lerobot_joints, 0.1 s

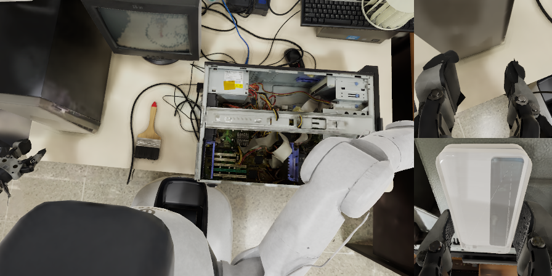R joints 38 -73 -141 -79 -37 -16 -52, 328 -597 183, -5 -1 -100, 100 4 -5, 65. L joints 146 -61 -143 -121 35 -42 -27, 251 452 205, 75 -30 -59, -36 -93 1, 45. Camera 228 -113 1025, 13 1 -99, 9 -100 1
{"right_j1.pos": 38.0, "right_j2.pos": -72.6, "right_j3.pos": -141.0, "right_j4.pos": -78.7, "right_j5.pos": -37.1, "right_j6.pos": -16.1, "right_j7.pos": -51.6, "right_grip.pos": 54, "left_j1.pos": 146.1, "left_j2.pos": -60.7, "left_j3.pos": -142.8, "left_j4.pos": -120.9, "left_j5.pos": 35.4, "left_j6.pos": -42.1, "left_j7.pos": -26.7, "left_grip.pos": 37}

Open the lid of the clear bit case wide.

{"right_j1.pos": 44.4, "right_j2.pos": -70.9, "right_j3.pos": -142.2, "right_j4.pos": -87.7, "right_j5.pos": -34.1, "right_j6.pos": -4.8, "right_j7.pos": -47.0, "right_grip.pos": 51, "left_j1.pos": 146.1, "left_j2.pos": -60.7, "left_j3.pos": -142.8, "left_j4.pos": -120.9, "left_j5.pos": 35.4, "left_j6.pos": -42.1, "left_j7.pos": -26.7, "left_grip.pos": 37}
